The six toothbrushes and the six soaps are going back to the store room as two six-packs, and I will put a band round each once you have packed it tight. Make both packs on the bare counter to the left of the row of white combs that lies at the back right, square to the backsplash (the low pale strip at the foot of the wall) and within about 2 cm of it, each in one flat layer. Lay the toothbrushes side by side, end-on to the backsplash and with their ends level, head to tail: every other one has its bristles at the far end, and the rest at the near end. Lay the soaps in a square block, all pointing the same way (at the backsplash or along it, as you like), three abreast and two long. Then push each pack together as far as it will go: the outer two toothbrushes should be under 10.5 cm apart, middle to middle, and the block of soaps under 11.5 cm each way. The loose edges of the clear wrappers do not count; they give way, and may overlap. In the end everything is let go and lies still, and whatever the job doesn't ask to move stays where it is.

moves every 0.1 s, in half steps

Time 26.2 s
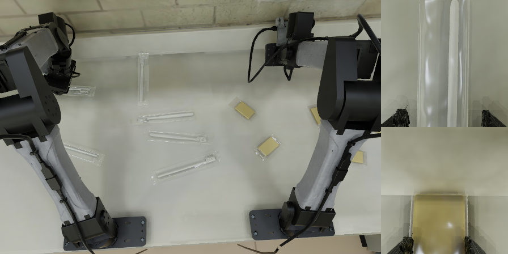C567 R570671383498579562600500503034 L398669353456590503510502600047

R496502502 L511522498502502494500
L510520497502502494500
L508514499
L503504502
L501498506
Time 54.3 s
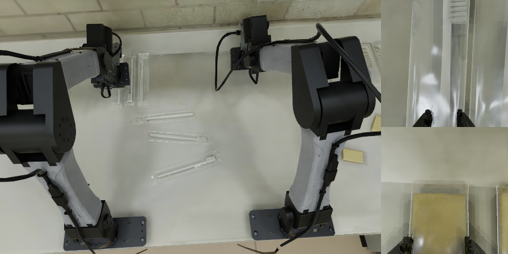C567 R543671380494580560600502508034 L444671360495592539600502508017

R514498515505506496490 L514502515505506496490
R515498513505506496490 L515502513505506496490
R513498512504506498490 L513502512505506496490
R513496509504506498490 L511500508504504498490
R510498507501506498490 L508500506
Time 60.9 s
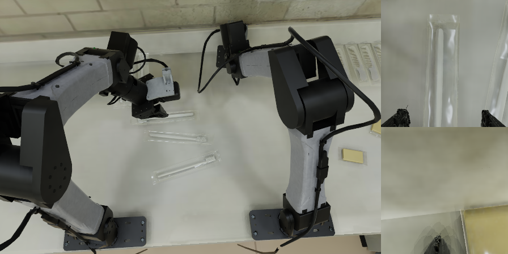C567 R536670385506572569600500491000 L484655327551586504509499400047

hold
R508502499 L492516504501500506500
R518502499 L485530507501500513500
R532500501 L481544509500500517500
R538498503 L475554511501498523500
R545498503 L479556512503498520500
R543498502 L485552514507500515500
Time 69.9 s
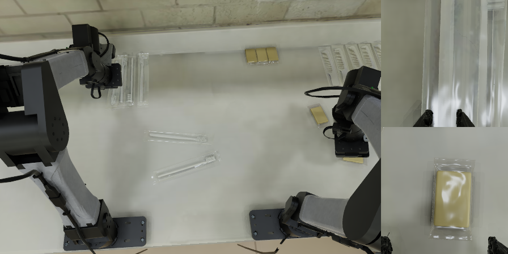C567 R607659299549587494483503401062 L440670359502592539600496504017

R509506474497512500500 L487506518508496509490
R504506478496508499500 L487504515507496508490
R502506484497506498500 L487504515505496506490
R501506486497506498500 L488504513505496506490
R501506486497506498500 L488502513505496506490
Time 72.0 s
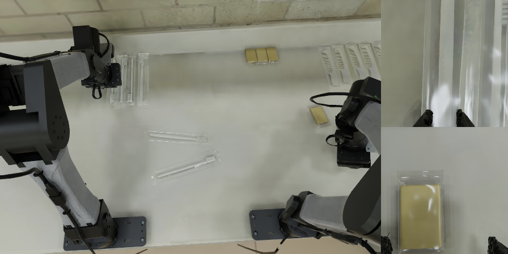C567 R610663293548586486475498403062 L438671361498591542600500506017

R526534522506492499500
R522528524506492499500
R515522523506492499500
R511522523504492501500
R507524520504492501500
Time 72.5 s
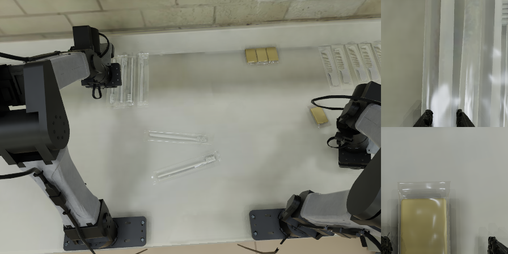C567 R613667293549586487476499403062 L438671361498591542600500506017

R505526516504494501500
R505528516504494501500
R504526518506494502500
R506520519506494502500
R504514518506496502500
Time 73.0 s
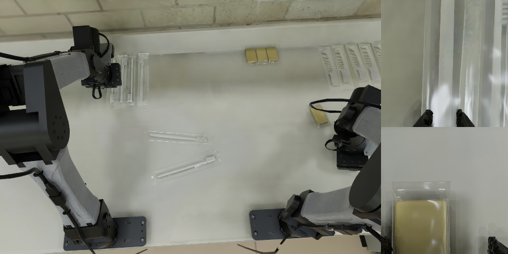C567 R613670293550586487477499403062 L438671361498591542600500506017

R503512520506496502500
R501512518503494502500
R501512516503494502500
R501512516503494502500
R501508516505496504500
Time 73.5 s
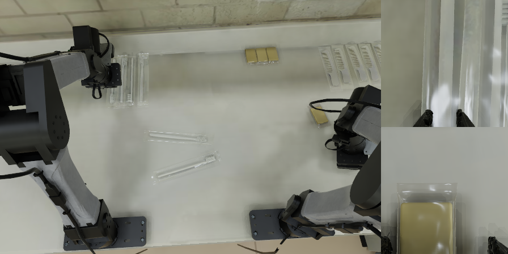C567 R614671294550586488478500402062 L438671361498591542600500506017

R499506512
R498504509
R499502504
hold
hold
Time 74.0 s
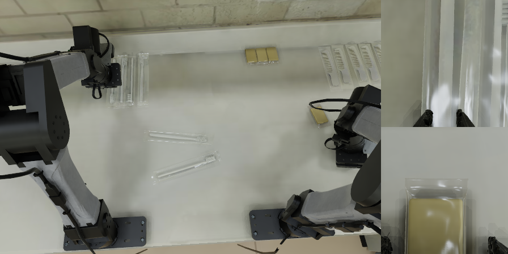C567 R614671295549587490479501402062 L438671361498591542600500506017

hold
hold
R500498500498500499460 L500500500500500500514
R500498500498500499460 L500500500500500500506
R500498500498500499460
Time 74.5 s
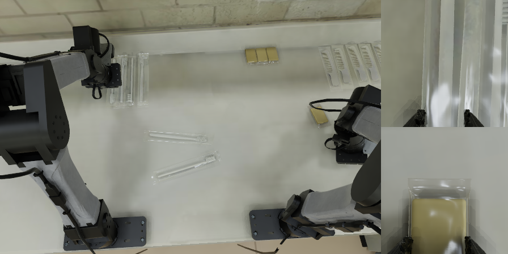C567 R614671295549587490479501402034 L438671361498591542600500506025

R500498500498500499468
R500498500498500499468
R500498500500500500468
hold
R502484501 L500488500
R502470501 L498478499
R499446504501498498490 L500460497
R498424509501496498490 L499444494
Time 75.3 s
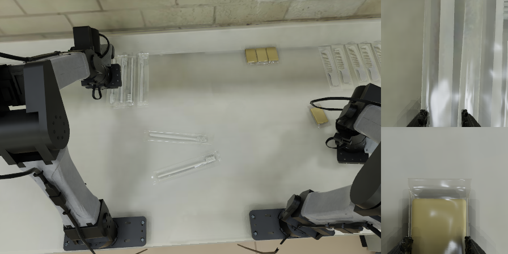C567 R614670295548587490479500402034 L438672360498591541600500506022

R488426523502484497490 L503424492502502501500
R477444531498474499490 L506408492504506501500
R462458542494460501490 L517420487507512500500
R458458554494452501490 L527440477507518500500
R457454565500446500490 L540462462506526499525
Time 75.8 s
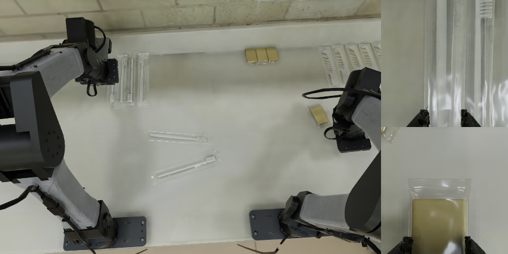C567 R610661302550586497495500400034 L439662357498591542600500504022

R457454572503444500490 L550482445501532498526
R455462571503444500490 L556484444502536497514
R454470576503442502490 L558478451507538498500
R455474578504442501490 L559474454510540497500
R454476583506442502490 L559474457511540495500
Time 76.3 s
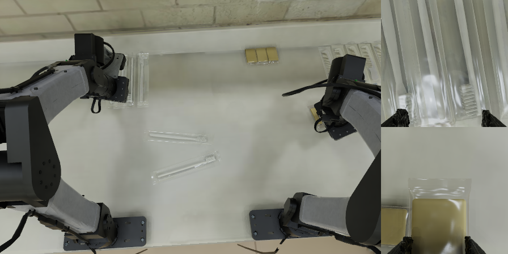C567 R600657315547587513533497406034 L449662343506592539599500483047

R455478591509440502490 L558474461511540495500
R455480596509440502490 L558474461512538494500
R455484598509440502490 L560474459512538494500
R452482599512438501490 L559476457512538494500
R451480600512438501490 L560476459512540494500
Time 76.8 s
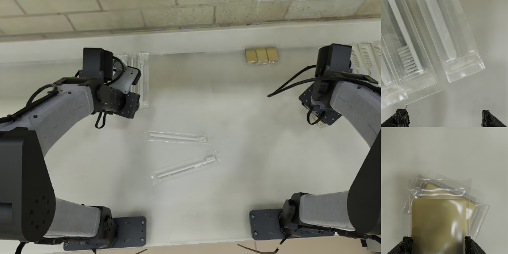C567 R592658327539588527564496423034 L458661332515591538593500463047

R450478602513438502490 L560478459512540494500
R447480605513438502490 L559478457510540493500
R446482604513436502490 L559480454510538493500
R444484603513436502490 L560480452509538492500
R444486603513436502490 L561482448508538493500
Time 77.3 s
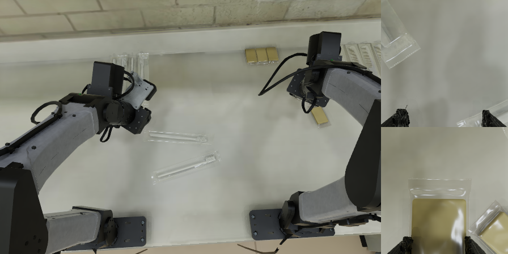C567 R584659341526589538586496450034 L468659323524590537583501444047

R443488605515436503490 L559482447506538492500
R441490603515434503490 L559484444505538494500
R440490602515434503490 L557488440503538492500
R437490603516434505490 L557490435500538493500
R440488595516438505490 L555492431498538493500
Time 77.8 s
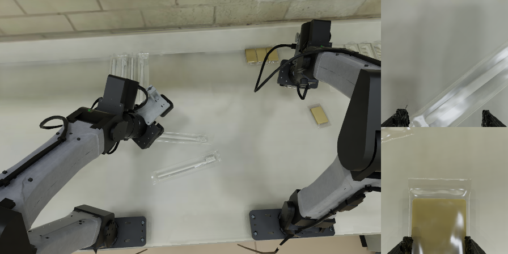C567 R576662355510590543598497483034 L478658313534588534568502427047

R443486587515444506490 L554490433498536493500
R459504572515460506490 L553490432498536493500
R474524563515472506490 L551492431498536493500
R482534551514482505490 L552492429498536493500
R486528549514488505490 L550494432498536493500
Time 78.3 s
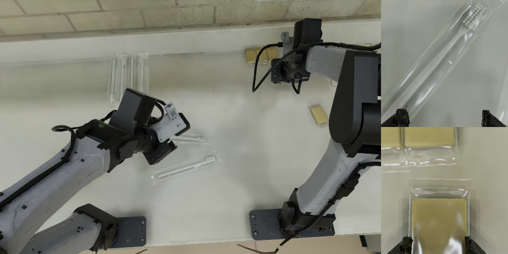C567 R572669362501590544600498500034 L487657303541587527553502415047

R487504548516490505490 L535494449496526495500
R490492545516492505490 L529494454496522495500
R487492538514494505490 L526494457496520495500
R488494533511494505490 L528492456496522495500
R487496531509494504490 L524492461496520495500
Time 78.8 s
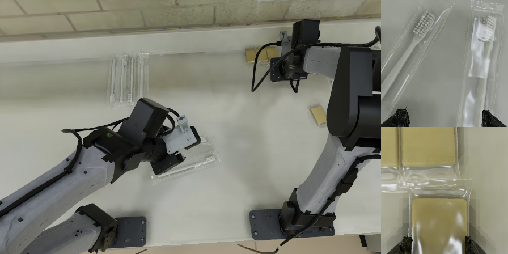C567 R572671366501588547600498501034 L494657296545587521540502408047

R487496531508494506490 L520494465496516495500
R487496528508494506490 L518494469496514495500
R485496527506494505490 L515494469496514495500
R487496525506494505490 L516492472496514495500
R487498525506494505490 L516492472496514495500
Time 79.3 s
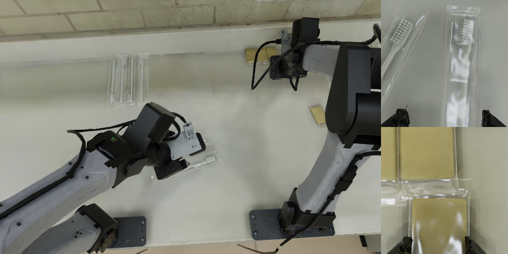C567 R572671368501588548600498501034 L497657292546587519534502406047

R486498522506494505490 L515494473496512495500
R486498519506494505490 L509494477496510495500
R486498519506494505490 L506494482495508496500
R486498519506494505490 L503492485496506495500
R486496519506494505490 L505492486496506495500
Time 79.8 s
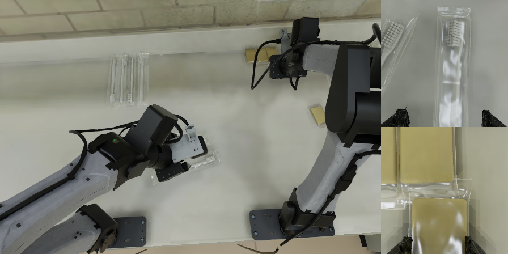C567 R572671369501588548600498501034 L497657291547587517532502405047

R485498517505494506490 L505492486496506495500
R487496515504494505490 L504494488495506496500
R488496509503496502490 L502498491
R491496506 L501498496
R495496504
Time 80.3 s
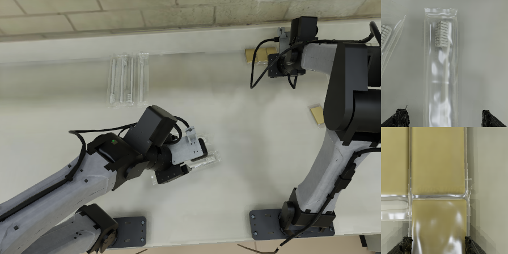C567 R570671370499587549600500503034 L498656289549586514529499404047

R500496503 L500496503
R503496502 L502496504
R503496502 L502496504
R503496502 L502496504
R503496502 L501496506
R503496502 L502496504
R503496502 L502496504
R503498502 L502496504
R503496502 L501496506
R502496501 L502496504
R502496501502500501514 L502496504
R502498501502500501506 L502496504
R500498503502500501505 L502498504
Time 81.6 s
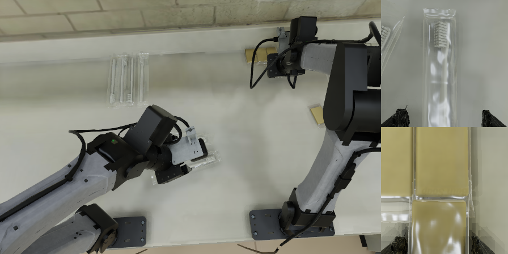C567 R570671371498587550600500504041 L498656289549586513529499404047

hold
hold
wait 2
R500490497
R500480497
R499462494
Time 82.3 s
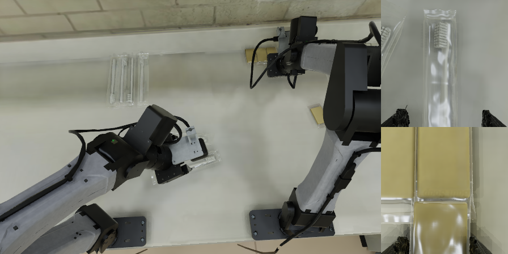C567 R570671371497587550600500504040 L498656289549586513529499404047

R500444490
R504428481
R509418472
R522436449498496499500 L499506502500498503500
R537460430497494498500 L497512500501498506500
